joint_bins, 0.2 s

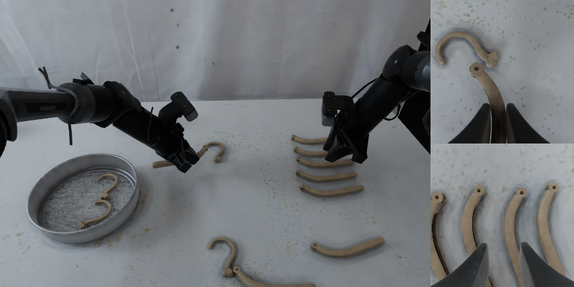R joints -5 132 -105 21 65 -97, 478 -277 60, 12 32 -94, 98 -17 7, 28. L joints -22 129 -97 -46 41 76, 480 30 53, 26 -56 -79, -90 -43 1, 12. Camera 2 -16 485, 77 -1 -64, -2 -100 -1

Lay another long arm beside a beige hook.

128 128 129 128 128 128 76 128 128 128 127 129 129 0
